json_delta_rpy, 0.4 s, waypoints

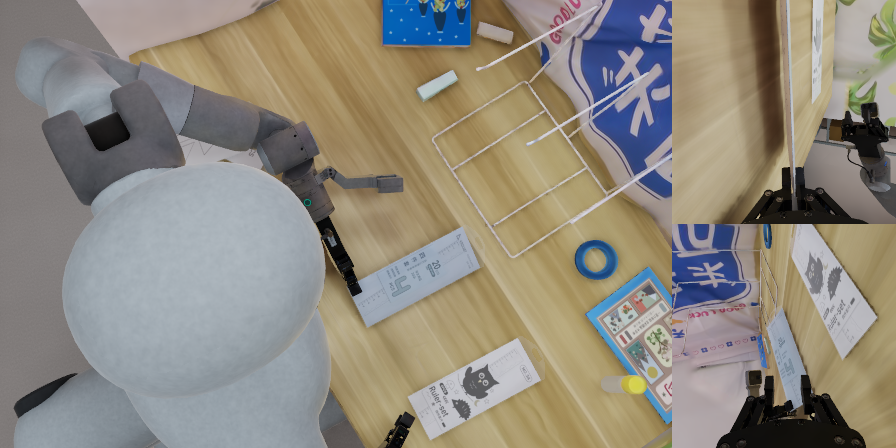R 142 -231 85, 84 47 -27, -24 -14 -96, 26. L 178 -7 36, -1 -92 -39, 0 -39 92, 4. Camera 108 -74 1235, 8 14 -99, 88 -47 0

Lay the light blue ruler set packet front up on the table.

{"right": {"position": {"x": 0.1, "y": -0.3, "z": 0.0}, "rotation": {"roll": -0.1, "pitch": 0.0, "yaw": 0.0}, "grip": 0.37}, "left": {"position": {"x": 0.2, "y": 0.7, "z": -1.7}, "rotation": {"roll": 2.4, "pitch": -0.1, "yaw": -0.3}, "grip": 0.37}}
